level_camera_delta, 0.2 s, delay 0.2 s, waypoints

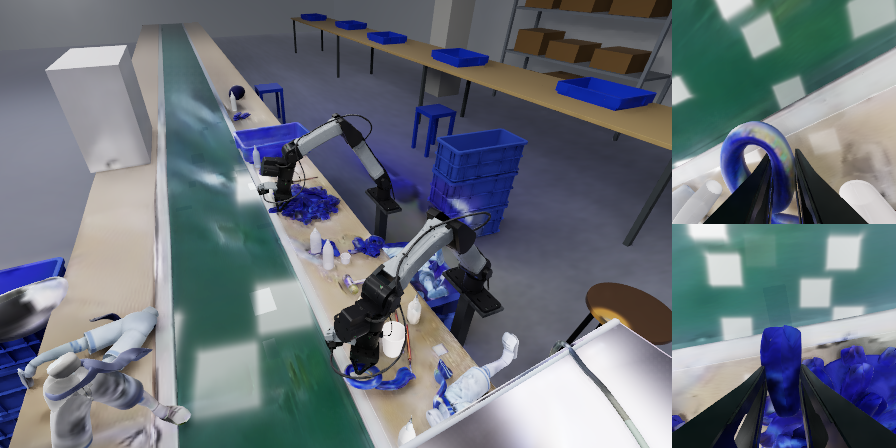R -243 801 1269, -27 96 -5, -22 -1 98, 34. L 53 823 540, -18 97 -15, 12 17 98, 22. Camera 878, 0 57 82, 100 1 0

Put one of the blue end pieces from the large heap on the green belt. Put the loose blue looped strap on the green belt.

R432512430499486503466 L427496512486581502478
